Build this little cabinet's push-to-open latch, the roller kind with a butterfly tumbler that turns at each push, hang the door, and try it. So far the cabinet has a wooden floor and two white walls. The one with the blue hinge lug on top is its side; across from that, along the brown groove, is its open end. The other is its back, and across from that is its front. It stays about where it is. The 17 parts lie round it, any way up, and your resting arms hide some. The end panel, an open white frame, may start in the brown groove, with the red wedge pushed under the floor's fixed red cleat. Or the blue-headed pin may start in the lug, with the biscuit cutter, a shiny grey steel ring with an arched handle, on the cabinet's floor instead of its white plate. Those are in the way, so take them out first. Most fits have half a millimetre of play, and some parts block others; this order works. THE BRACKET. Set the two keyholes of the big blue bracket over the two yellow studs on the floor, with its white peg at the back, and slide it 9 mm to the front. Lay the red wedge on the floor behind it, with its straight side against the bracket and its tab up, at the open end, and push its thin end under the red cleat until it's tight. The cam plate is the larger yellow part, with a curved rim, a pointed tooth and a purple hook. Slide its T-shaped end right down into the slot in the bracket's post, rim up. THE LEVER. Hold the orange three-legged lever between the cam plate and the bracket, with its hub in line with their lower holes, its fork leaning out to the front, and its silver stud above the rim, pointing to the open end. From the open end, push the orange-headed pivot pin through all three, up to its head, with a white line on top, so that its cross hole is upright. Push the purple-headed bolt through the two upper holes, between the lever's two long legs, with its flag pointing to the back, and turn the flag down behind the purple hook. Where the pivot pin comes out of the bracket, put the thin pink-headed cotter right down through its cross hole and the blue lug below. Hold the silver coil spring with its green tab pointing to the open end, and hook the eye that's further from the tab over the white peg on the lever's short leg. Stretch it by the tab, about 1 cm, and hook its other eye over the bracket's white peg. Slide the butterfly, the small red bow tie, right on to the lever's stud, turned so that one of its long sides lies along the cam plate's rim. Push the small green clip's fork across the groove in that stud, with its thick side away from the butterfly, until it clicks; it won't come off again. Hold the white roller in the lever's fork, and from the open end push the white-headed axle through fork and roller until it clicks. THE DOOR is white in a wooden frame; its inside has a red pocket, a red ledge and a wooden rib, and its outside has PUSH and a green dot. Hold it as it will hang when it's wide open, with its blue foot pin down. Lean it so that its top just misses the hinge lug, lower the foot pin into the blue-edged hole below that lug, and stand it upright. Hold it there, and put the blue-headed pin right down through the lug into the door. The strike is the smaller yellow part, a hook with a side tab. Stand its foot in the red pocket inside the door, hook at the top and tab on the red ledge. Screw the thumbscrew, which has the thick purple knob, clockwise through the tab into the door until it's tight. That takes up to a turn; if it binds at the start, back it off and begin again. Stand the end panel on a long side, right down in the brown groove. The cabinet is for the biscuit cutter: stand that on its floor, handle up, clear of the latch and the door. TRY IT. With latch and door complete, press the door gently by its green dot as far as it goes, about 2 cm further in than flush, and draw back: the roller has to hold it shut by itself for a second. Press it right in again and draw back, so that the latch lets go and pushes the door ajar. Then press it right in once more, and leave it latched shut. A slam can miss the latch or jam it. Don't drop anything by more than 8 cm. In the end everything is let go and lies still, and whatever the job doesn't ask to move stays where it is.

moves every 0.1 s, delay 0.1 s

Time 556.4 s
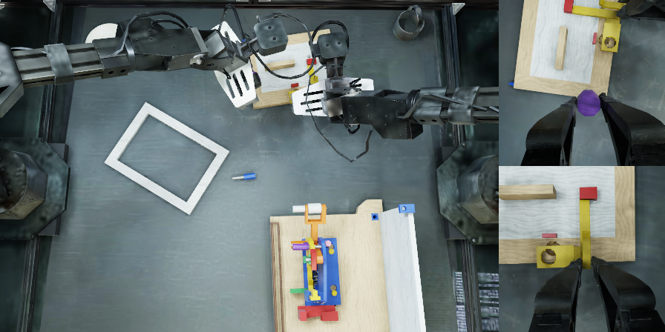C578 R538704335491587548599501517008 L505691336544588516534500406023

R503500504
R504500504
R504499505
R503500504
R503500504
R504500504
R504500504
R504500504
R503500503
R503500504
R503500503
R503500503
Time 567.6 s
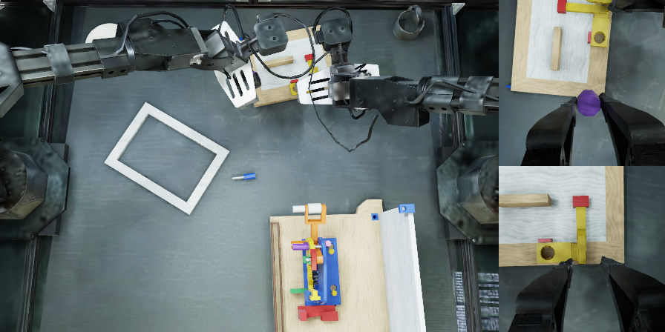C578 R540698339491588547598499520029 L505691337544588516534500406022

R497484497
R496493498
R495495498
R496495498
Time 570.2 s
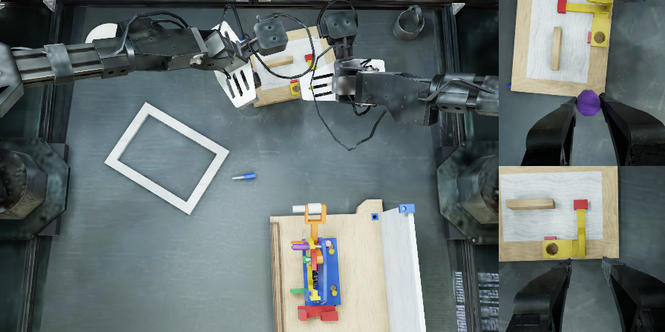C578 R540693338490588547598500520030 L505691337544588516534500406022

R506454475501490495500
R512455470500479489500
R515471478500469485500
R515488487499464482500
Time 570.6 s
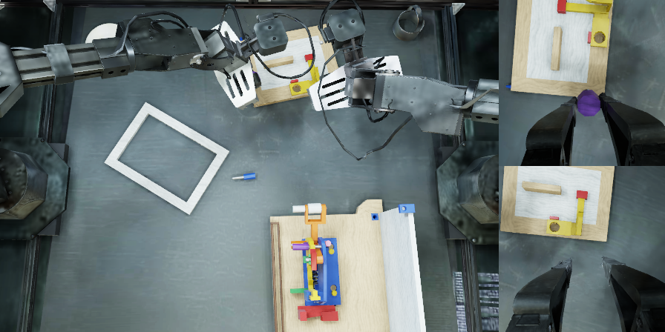C578 R544678329489588546590489543030 L505691337544588516534500406022

R514499493500461481500
R516505495500461481500
R516506497500461482505
R515507497500461483505
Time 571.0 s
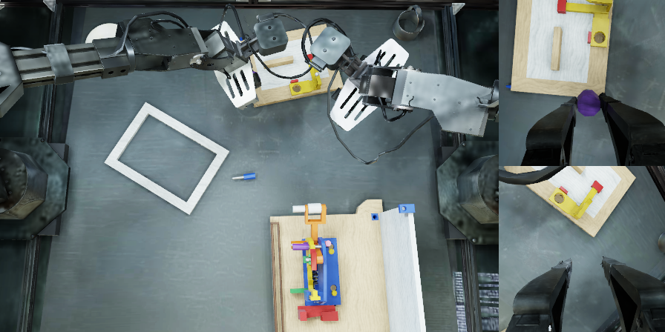C578 R547677327488590541556472578031 L505691337544588516534500406022

R514507498501461484500
R514507497501460484500
R512507497501460485500
R512506496501459486500
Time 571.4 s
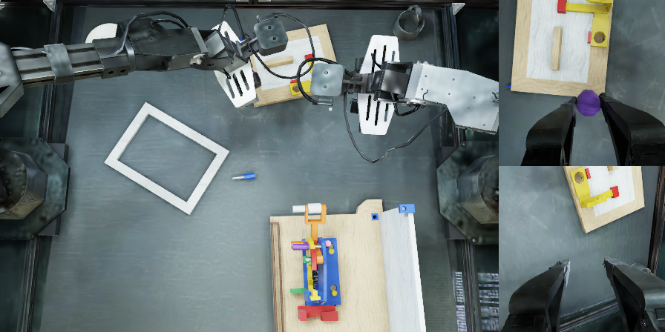C578 R551677326485592536494463593034 L505691337544588516534500406022

R511506496501459487500
R511507496502459487500
R509507496502460488500
R509507495502460489500
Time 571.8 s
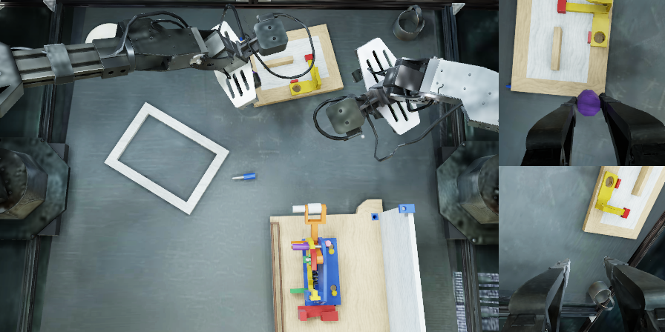C578 R554677325482593531446464576034 L505691337544588516534500406022

R509507495503459490505
R509507495503459490505
R507507494504459490500 L517504501498500504500
R507508494504459491500 L535506502497501509500
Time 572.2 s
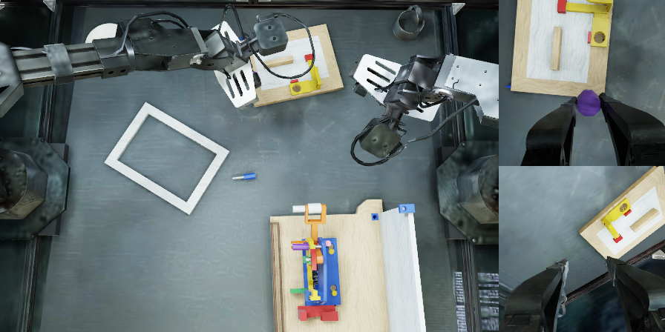C578 R556677324478594526410470532038 L506691337544589516535499406022

R506508493505459492500 L551511502496501513500
R507508493505459492500 L559512500496502515500
R505509493506459492500 L546519497497501512500
R504511493507459493500 L529524496498501508500
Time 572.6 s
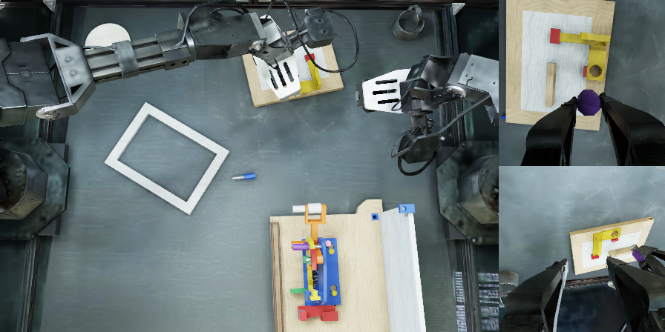C578 R556677323473594521405479475038 L522695339530595511535500406022

R497531498505465494500 L514518497499501504500
R490550503504473495500 L506508499
R491558505501486496500 L503501499
R494555504499495498500 L502500499
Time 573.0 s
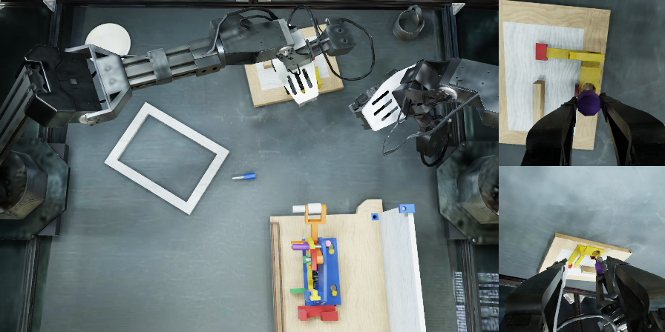C578 R553686323470594518424487436038 L527700339525596509534500406022

R499537501 L502500498
R503521500498501498500 L502501499
R505511498498501498500 L502500499
R506509498498502498500 L502500498
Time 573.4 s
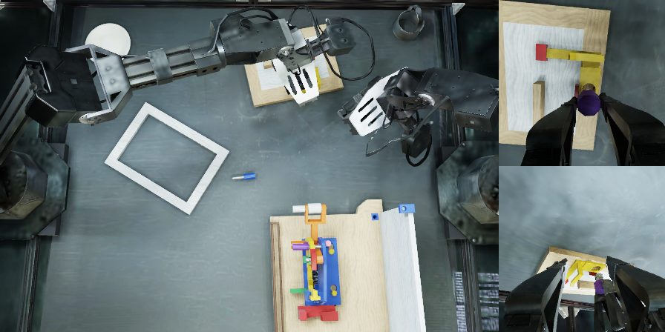C578 R551695324469593517426487434038 L527700339525596509534500406022

R506508497498501498500 L502500498
R507509498498501497500 L502501498
R506509498498502497500 L502500498
R506508498498502498500 L502500498
R506508497498501498500
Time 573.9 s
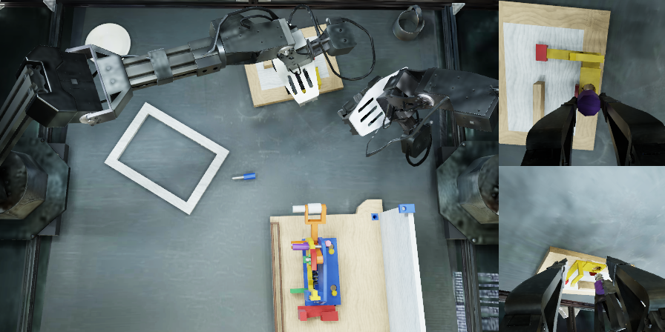C578 R551695324469593517426488434038 L527700339525596509534500406022

R505508498498501498500 L502500498
R506508497498501498500
R506509497498501498500
R506509497498501498500
R506508497498501497500
R506508497498501497500
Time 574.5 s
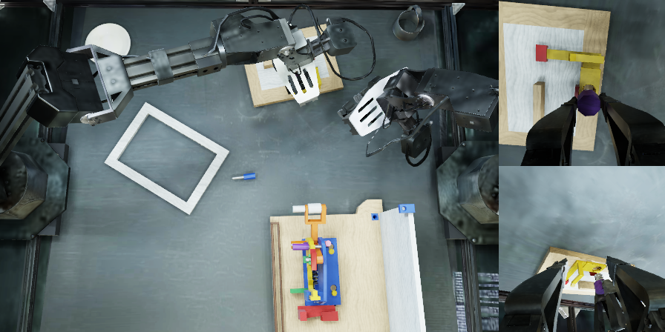C578 R551695324469593517426488434038 L527700339525596509534500406022

R506508497498501498500
R505508498498501498500
R505507498498501498500
R505508497498501498500
R505508498498501498500
R505508497498501498500
R506508497498501498500
R505508498498501498500
R505507498498501498500
R506508498498501498500
R506508498498501498500 L500501500
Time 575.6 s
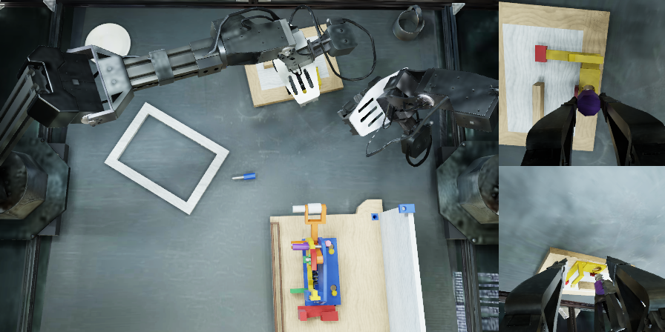C578 R551695324469594517426488434038 L527700338525596510534500406022

R505507498498501498500 L500503499
R506508497498501498500 L500504500
R505508498498501498500 L500505499
R505507498498502498500 L499507500
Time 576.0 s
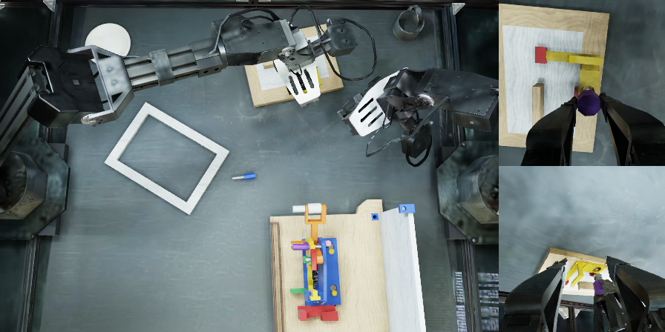C578 R551695324469594517426488434038 L528700339526596510534500406022

R506508498498501498500 L499507500
R506508498498501498500 L499505499
R506508498498501498500 L498504499
R506508498498501498500 L498503499
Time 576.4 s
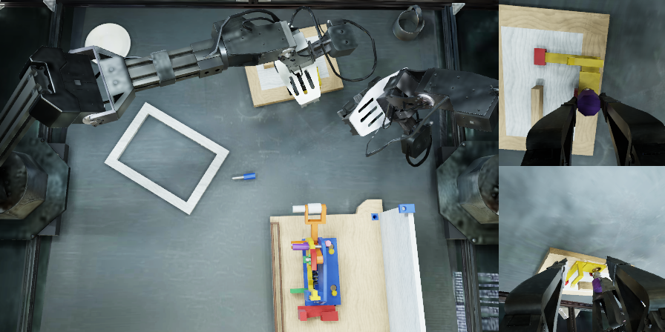C578 R551695324469594517426487434038 L528701339526596510534500406022

R506508498498501497500 L497504500
R506508498498502497500 L497504500
R505508498498501498500 L497504500
R504507498 L497504499
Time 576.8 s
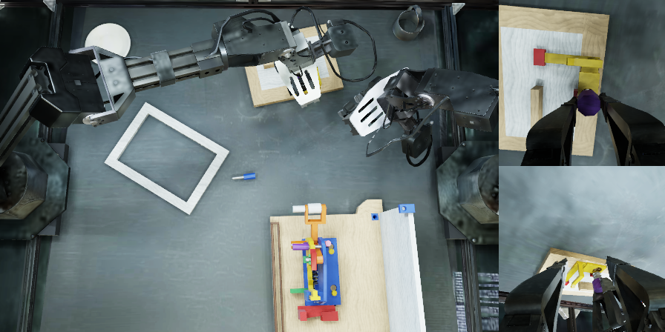C578 R551695324469594517426488434038 L528701339526596510534500406022

R505508498 L497504499
R505508498 L497503500
R505508499499501498500 L497503500
R505507498 L498503500
R506508498498501498500 L498502499
